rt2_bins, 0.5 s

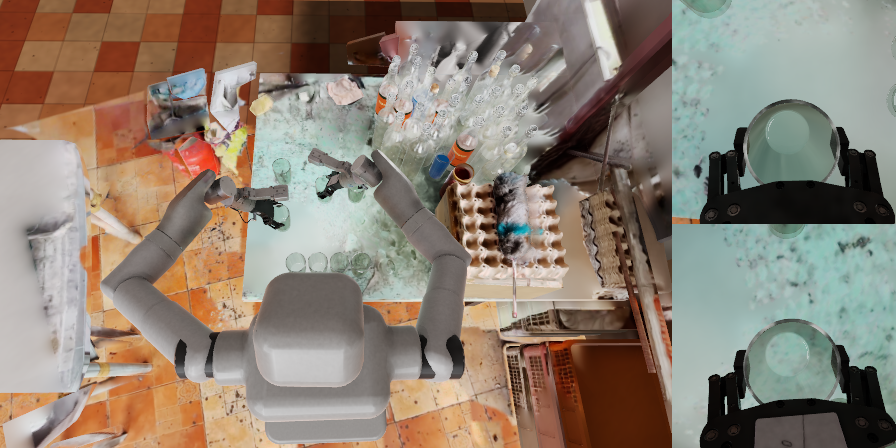R 546 -2 136, 24 49 -84, 90 -44 1, 63. L 442 147 133, 8 -54 -84, -99 -13 0, 63. Camera -19 -21 1282, 35 -1 -94, 0 -100 2

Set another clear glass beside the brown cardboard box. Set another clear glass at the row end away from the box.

0 57 44 128 129 127 152 63 36 140 121 128 128 109 64
